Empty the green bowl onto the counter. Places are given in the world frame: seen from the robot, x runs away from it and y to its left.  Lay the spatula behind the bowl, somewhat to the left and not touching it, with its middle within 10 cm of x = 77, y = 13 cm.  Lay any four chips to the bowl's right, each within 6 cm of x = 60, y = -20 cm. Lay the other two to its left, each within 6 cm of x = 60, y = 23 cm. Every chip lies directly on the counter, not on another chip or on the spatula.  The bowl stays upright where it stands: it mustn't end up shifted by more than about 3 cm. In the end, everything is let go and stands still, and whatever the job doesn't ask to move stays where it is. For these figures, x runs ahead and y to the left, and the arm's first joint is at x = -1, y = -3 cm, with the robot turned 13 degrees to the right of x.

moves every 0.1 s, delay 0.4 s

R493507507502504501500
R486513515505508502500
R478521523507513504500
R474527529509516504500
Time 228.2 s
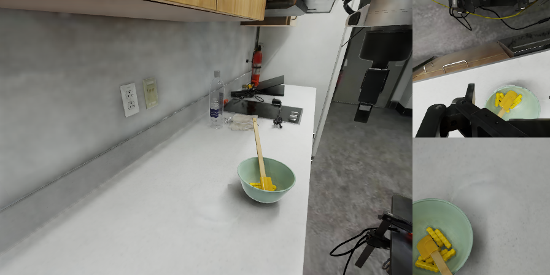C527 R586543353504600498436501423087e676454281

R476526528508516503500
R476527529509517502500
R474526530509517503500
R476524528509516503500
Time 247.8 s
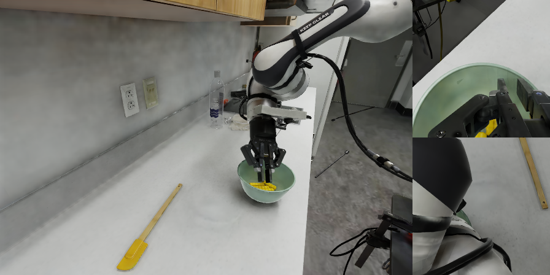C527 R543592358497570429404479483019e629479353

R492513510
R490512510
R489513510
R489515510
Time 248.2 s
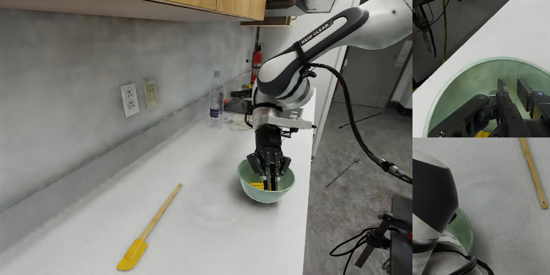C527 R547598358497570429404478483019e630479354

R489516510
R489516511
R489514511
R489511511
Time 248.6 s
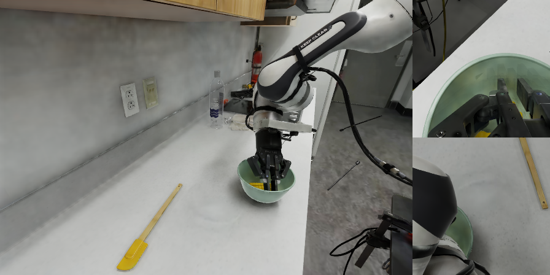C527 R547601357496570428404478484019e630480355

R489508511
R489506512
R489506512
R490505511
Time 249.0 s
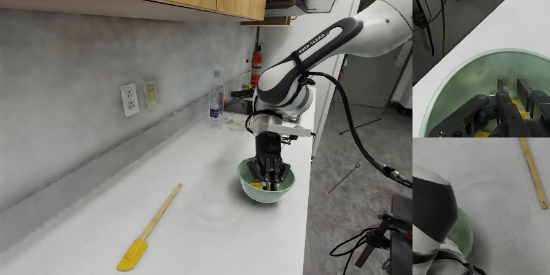C527 R547603357495569428404478485019e629482356

R492504508
R495502505
R498501502
hold
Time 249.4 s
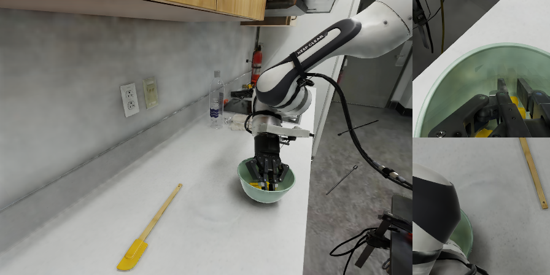C527 R545604358495570429404477484019e629483356

R502498499
R502498499
R502498499
R502498499
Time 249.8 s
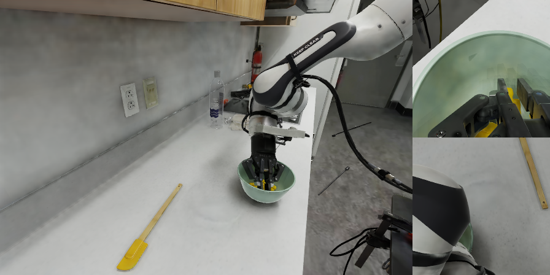C527 R543606360495571430404477484019e627484357

R502498499
R502498499
R502498499
R502498499
R502498499
R502498499
R502498499
R502498500
R501498500
R501498500
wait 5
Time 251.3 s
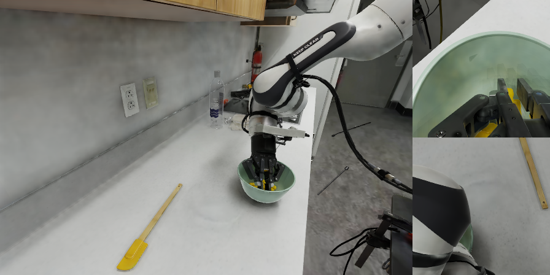C527 R544605360495571429404477484019e627484357

hold
R499502499
R497504500
R497505501
R496506501
R496508500
R496509500
R495511500
R495512501
R494512501
R493513501
R494513501
R495513501
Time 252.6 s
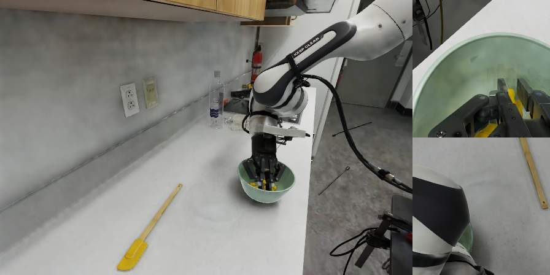C527 R544605360495570429404478484019e627484357

R494512501
R494511501
R493510501
R493510501
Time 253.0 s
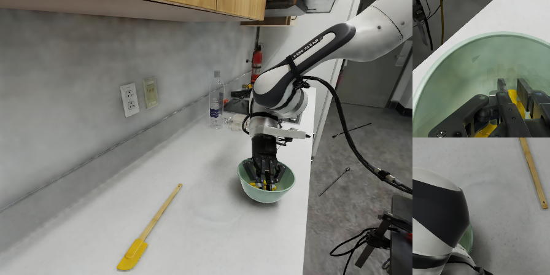C527 R545606360496570429404478484019e627485357

R493510502
R493510502
R493509502
R494507502
R496504502
R497501502
R498499503
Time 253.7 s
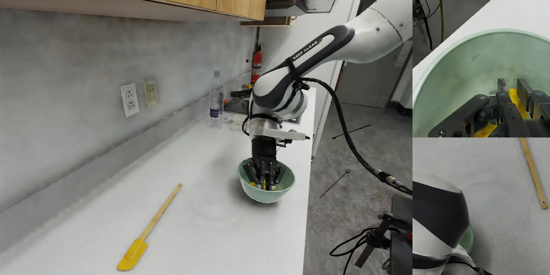C527 R544608359495570429404478484019e627485357

R499499502
hold
hold
hold
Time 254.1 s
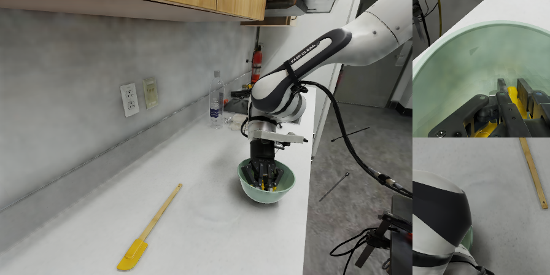C527 R543609359495571429404478484019e626486358

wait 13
R500499500500500500488
R500499500500500500488
R500499500500500500492
hold
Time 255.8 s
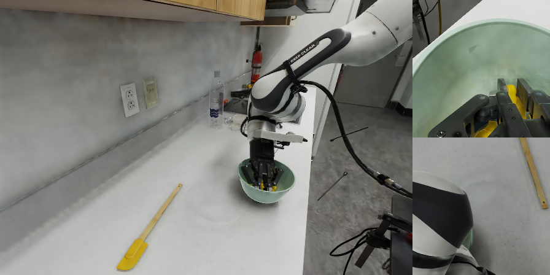C527 R543609360495571429404477484019e626487358

hold
hold
hold
hold
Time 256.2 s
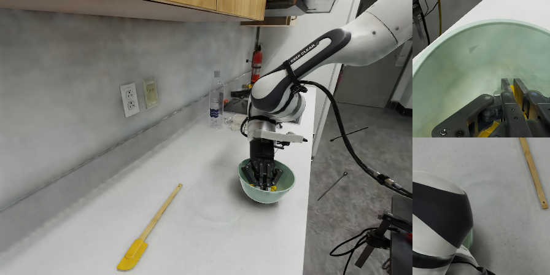C527 R543609360495571429404477484010e626487358

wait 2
R500497501500500500491
R500496502500500500491
R500492504500500500491
R501489505
R502482509505500499491
R503477513509500498491
R505469519515500496491
R506464523520500494491
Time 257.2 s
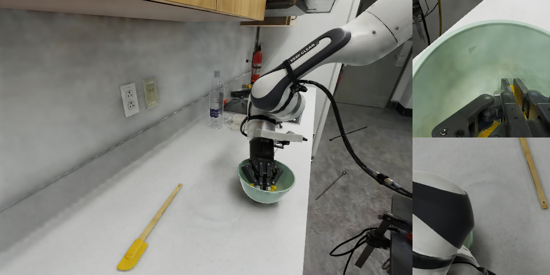C527 R543609360495570429404477484010e626486358

R506463525523500492491
R506464527526500491491
R503468532526501492491
R500472536526501492491
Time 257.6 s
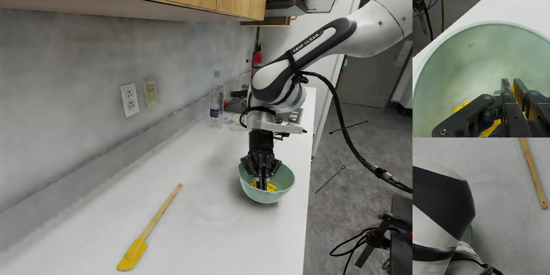C527 R542603365496575434404478481010e627482355

R499482530520502495491
R498491522515503496491
R497498516510503498491
R496501514508503499491
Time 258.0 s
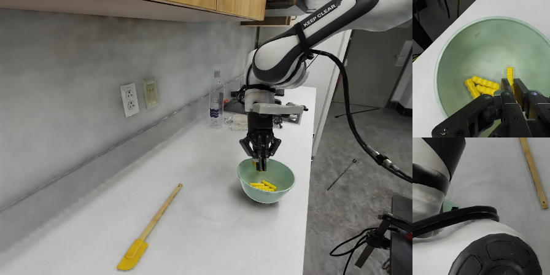C527 R543592374504588453404490474010e626474346

R495501513507503499491
R495501510506503499491
R495501507505503500491
R495502504504503500491
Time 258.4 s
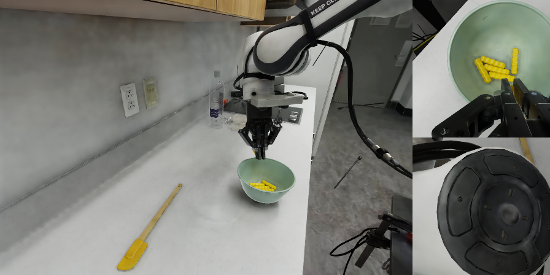C527 R543587380508594466404498472010e626470341

R496502503503503500491
R496502503503504500491
R496502503503504500491
R497502502502503500491
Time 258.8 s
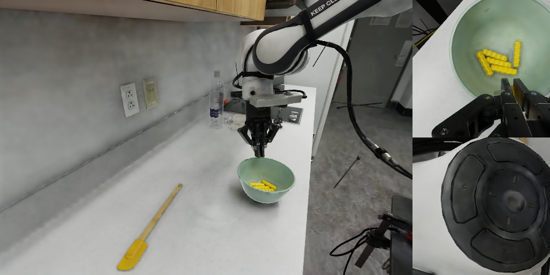C527 R543587383508595469404499472010e625470341

R498502501
hold
hold
hold
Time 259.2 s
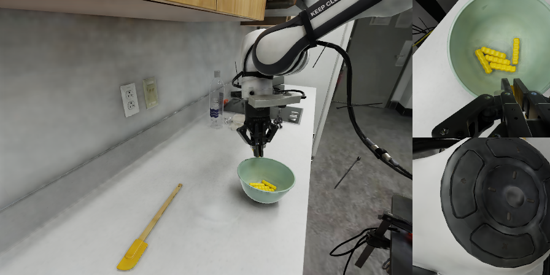C527 R542587383508595471403500474010e625471341

hold
hold
hold
hold
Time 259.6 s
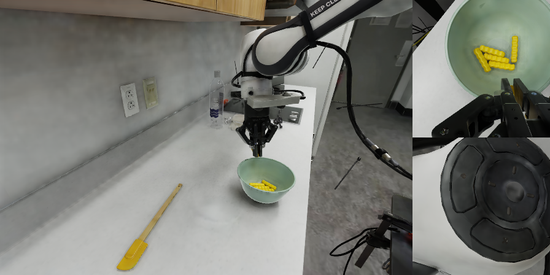C527 R541587383508595471403500475010e625471341

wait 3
R493500511498498499491
R487499522496496499491
R479501533492494497491
R474504540488492496491
R471507543486491496491
R472522539484489496491
R474533533484489496491
R480531523487491498491
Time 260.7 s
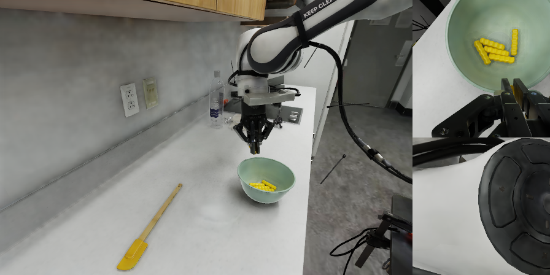C527 R539586388510595470404502473010e622475344

R482525520490494499491
R491523510491494500491
R499522500491494500491
R504525494491494500491
